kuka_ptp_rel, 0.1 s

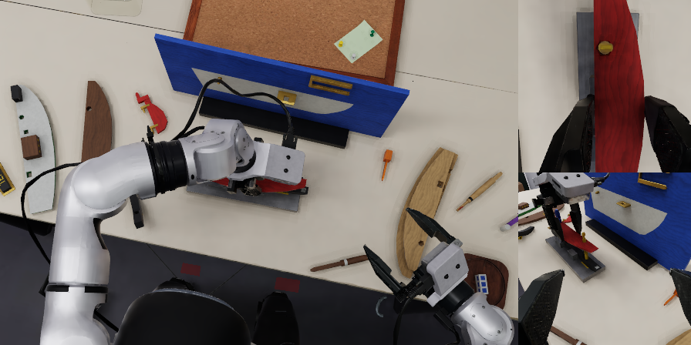R joints 33 -96 5 -6 84 -40 47, 240 -215 162, 62 76 -20, 77 -64 0, 80. L joints -99 28 -88 17 -53 53 -46, 300 -8 78, -2 -27 -96, -100 -3 3, 34. Camera 82 -54 940, 26 5 -96, 20 -98 0

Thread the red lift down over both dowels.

R: GRIP(81.8)
L: PTP_REL {A1 0.50, A2 -0.20, A3 -0.14, A4 0.28, A5 0.18, A6 -0.34, A7 0.31}
L: GRIP(0.0)
